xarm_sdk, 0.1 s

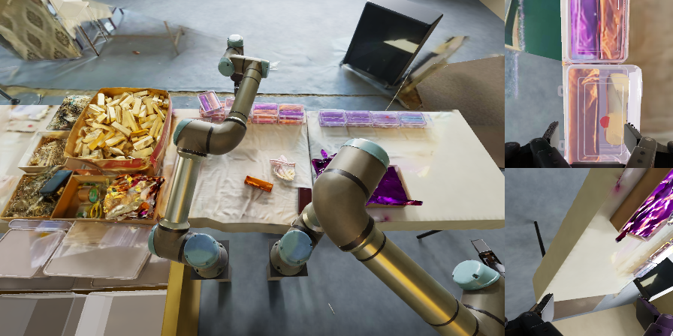R -56 -745 313, 62 -48 -62, 78 50 39, 87. L 858 41 169, 0 0 -100, -100 5 0, 73. Camera -161 1 1050, 51 -3 -86, -3 -100 1
right.set_servo_cartesian([-55.8, -745.2, 313.3, 147.9, 43.1, 99.3])
right.set_gripper_position(845)
left.set_servo_cartesian([858.3, 41.0, 169.3, -179.8, 0.0, -93.1])
left.set_gripper_position(712)

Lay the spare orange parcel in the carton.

right.set_servo_cartesian([-55.8, -745.2, 313.3, 147.9, 43.0, 99.3])
left.set_servo_cartesian([853.5, 42.7, 181.2, -179.9, 0.3, -93.1])
left.set_gripper_position(657)
